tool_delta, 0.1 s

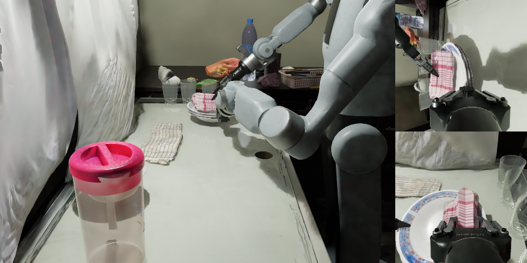R 63 479 1563, -73 67 -11, -8 7 99, 40. L 77 508 1413, -15 50 85, 9 86 -49, 3. Camera 553, 0 38 93, 100 0 0

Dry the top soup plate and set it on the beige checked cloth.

R498500504500499500460 L500500500500500500497
